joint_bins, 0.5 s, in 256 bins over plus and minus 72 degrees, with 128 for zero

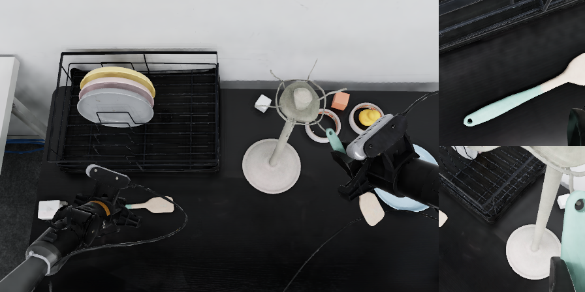R joints -11 84 -77 41 63 -60, 370 -240 385, 54 49 -69, 63 -77 -5, 18. L joints -18 99 -46 -1 19 2, 337 189 132, 34 -12 -93, -37 -93 -1, 0. Camera 159 -31 1052, 32 0 -95, -1 -100 0

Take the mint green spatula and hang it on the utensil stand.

129 128 130 128 126 128 0 128 128 128 128 128 128 0
